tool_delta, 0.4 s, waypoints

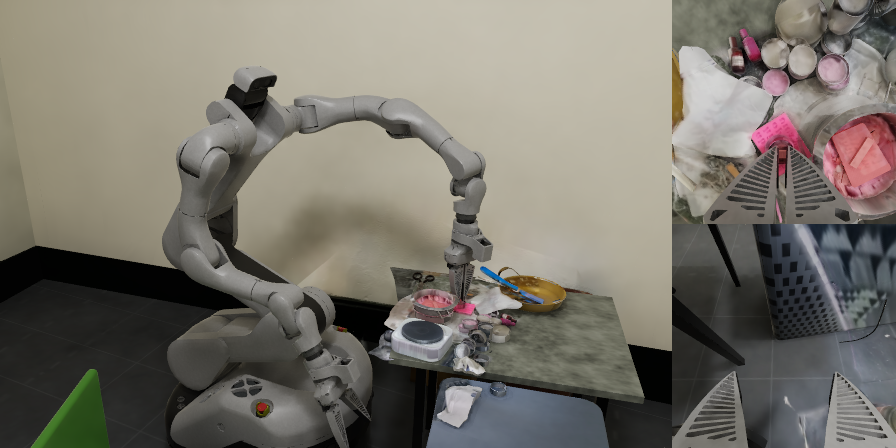R 54 1056 1277, 45 86 -23, -46 1 -89, 119. L 366 802 1569, 0 100 0, -85 0 -53, 10. Base. Camera 842, 0 34 94, 100 0 0

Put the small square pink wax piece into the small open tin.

R500500500 L500500504501499500498 B500500500
